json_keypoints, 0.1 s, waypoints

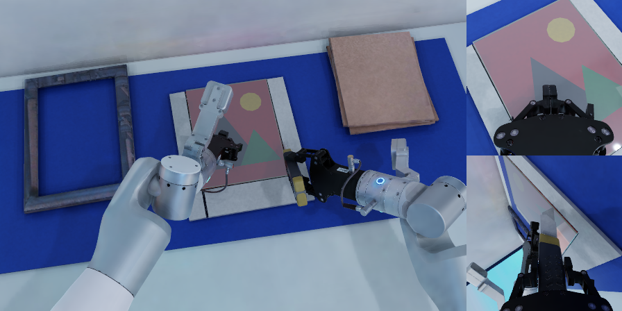R 539 -71 74, 55 67 -50, -57 -14 -81, 34. L 640 50 23, 69 -31 -65, -41 -91 1, 0. Camera 88 77 1013, 46 -4 -89, -8 -100 0
{"right": {"points": [473.6, -151.0, 134.6, 554.8, -66.8, 96.5, 524.1, -74.6, 52.5]}, "left": {"points": [557.4, 87.6, 101.8, 635.8, 40.8, 23.3, 644.0, 59.1, 23.1]}}

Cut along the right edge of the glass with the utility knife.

{"right": {"points": [454.2, -153.9, 133.5, 527.5, -74.0, 81.1, 516.0, -76.6, 64.9]}, "left": {"points": [555.4, 87.9, 97.9, 632.9, 41.7, 18.2, 641.1, 60.0, 18.0]}}
